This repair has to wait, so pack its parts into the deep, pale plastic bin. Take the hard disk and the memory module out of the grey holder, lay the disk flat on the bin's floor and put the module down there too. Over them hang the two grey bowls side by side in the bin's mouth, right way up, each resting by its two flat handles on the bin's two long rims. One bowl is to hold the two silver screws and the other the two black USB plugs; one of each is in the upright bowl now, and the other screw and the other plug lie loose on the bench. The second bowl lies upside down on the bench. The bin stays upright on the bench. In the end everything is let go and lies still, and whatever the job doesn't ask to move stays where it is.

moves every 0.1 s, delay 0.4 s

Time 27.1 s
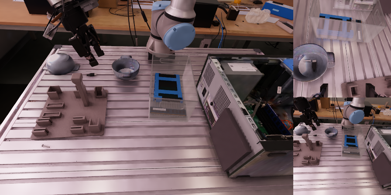C546 R455583373543589486495487401072

R432509530503497488500
R432509529503497488500
R433510529503497487500
R433510529503497487500
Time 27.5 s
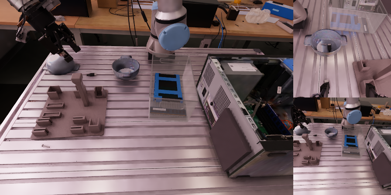C546 R430586384557582491496492400072

R433510530503497487500
R439514527503497489500
R445519524503498490500
R465527515502499493500
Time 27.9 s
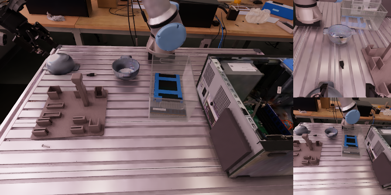C546 R405589395569572497499496400072

R478531510501499496500
R492527504
R495522503
R499512501
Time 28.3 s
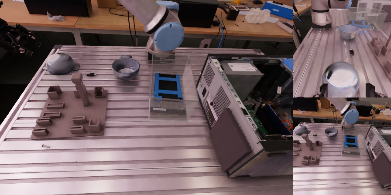C546 R385595403578562501501500400072

R500506501
hold
hold
hold
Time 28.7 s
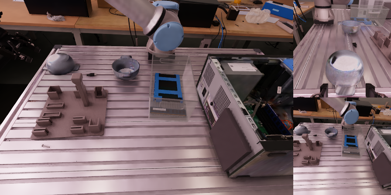C546 R383603404579562502502500400072

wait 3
R505507500
R510513500
R516518499
R516518499
R514516499
R509512499
